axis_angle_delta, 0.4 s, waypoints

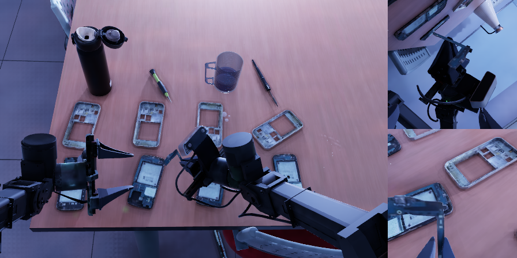R 375 -64 82, 51 63 -58, 73 -67 -9, 5. L 343 68 123, 11 -97 -20, 74 -6 67, 69. Camera 1 4 868, 51 -10 -86, -10 -99 6

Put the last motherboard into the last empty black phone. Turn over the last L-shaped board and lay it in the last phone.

right position: -0.2 0.3 0.4; rotation: 0.30 -0.69 0.66 8.6; gripper: 0.0
left position: -0.9 -3.1 1.3; rotation: -0.61 0.58 -0.55 15.6; gripper: 6.9
